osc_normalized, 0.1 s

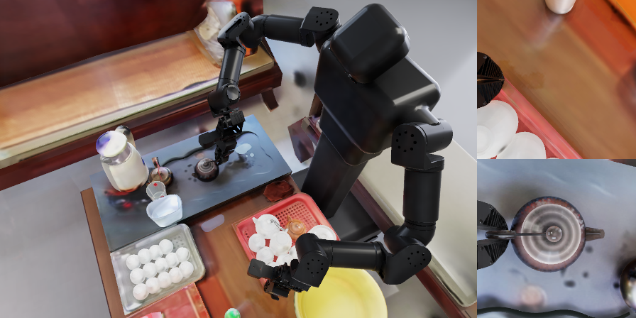R 410 -215 104, 25 4 -97, 20 -98 1, 10. L 445 312 45, 20 -16 -97, -66 -75 -1, 0. Camera 636 484 1223, -22 -50 -83, -91 41 0

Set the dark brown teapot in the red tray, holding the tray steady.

[-0.056, 0.024, 0.032, 0.001, 0.008, 0.160, 1.00, 0.000, 0.000, 0.000, 0.000, 0.000, 0.000, 1.00]
